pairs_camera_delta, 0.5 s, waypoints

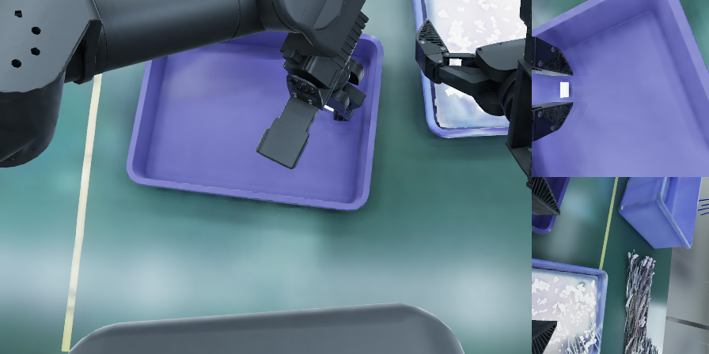R 238 -185 687, -9 -65 75, 99 -17 -3, 108. L 86 -101 861, 11 14 98, -88 -45 16, 33. Camera 853, -5 -23 -97

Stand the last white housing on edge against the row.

L: position x=-1 y=+4 z=+13 rotation rx=+0.1 ry=-0.1 rz=-0.3 grip=+1
